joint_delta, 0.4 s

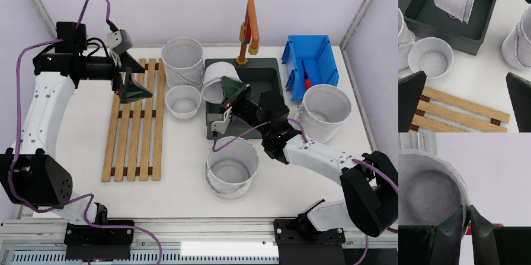R joints 33 79 38 38 -15 -89, 364 -60 262, 67 74 -4, 4 2 100, 7. L joints -2 89 89 -51 64 41, 335 153 306, 25 -91 -33, -95 -30 10, 87. Camera -171 1 943, 48 1 -88, 0 -100 -1

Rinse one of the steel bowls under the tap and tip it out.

R534532644371396507493 L483495486548481471501
